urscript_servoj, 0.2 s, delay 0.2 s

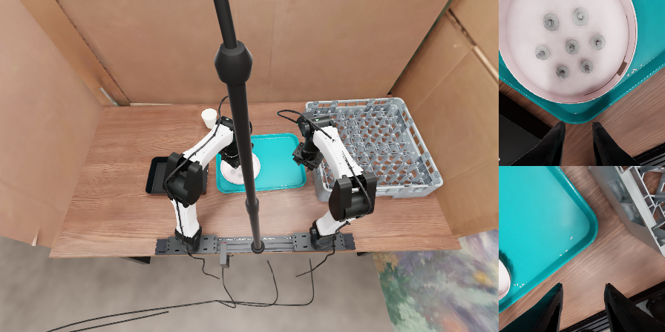R joints 11 89 79 -83 -1 47, 262 -201 171, -1 0 -100, -60 -80 0, 33. L joints -31 107 90 -75 0 12, 299 79 129, -2 1 -100, -67 -74 0, 22. Camera -187 10 989, 49 0 -87, -2 -100 -2
servoj([0.1894, 1.5574, 1.3822, -1.4478, -0.0204, 0.8255]) # right
rq_move(160) # right
servoj([-0.5373, 1.8662, 1.5769, -1.3019, -0.0033, 0.2030]) # left
rq_move(193) # left

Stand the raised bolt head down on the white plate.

servoj([0.1874, 1.5716, 1.3919, -1.4555, -0.0185, 0.8267]) # right
rq_move(157) # right
servoj([-0.4950, 1.7867, 1.5626, -1.3370, 0.0087, 0.2551]) # left
rq_move(191) # left
